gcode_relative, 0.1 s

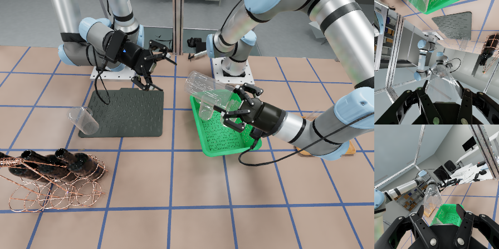R 445 -8 354, 52 84 -13, 61 -48 -63, 88. L 513 148 349, -52 -85 -1, 83 -50 -26, 75. Camera 819 22 710, -50 6 -86, 2 100 6

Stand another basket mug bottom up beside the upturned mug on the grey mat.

T1 G91 G1 X-0.3 Y1.8 Z0.2 A0.2 B-0.2 C0.1 S87.6
T2 G91 G1 X0.0 Y0.0 Z0.0 A-0.1 B-0.1 C-0.1 S35.1
